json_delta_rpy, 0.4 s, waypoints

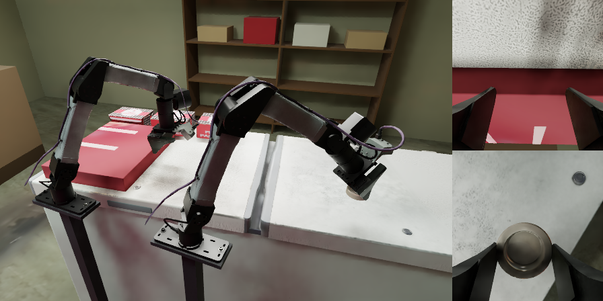R 301 -634 104, 43 -58 -69, -80 -60 0, 63. L 342 84 83, 1 0 -100, -99 -14 -1, 86. Camera -477 -523 603, 81 33 -48, 38 -93 1

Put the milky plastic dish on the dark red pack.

{"right": {"position": {"x": 107.2, "y": 113.0, "z": 3.4}, "rotation": {"roll": 0.2, "pitch": 0.0, "yaw": 17.8}, "grip": 0.52}, "left": {"position": {"x": -14.4, "y": 79.2, "z": 77.3}, "rotation": {"roll": -4.7, "pitch": -3.5, "yaw": 15.7}, "grip": 1.00}}
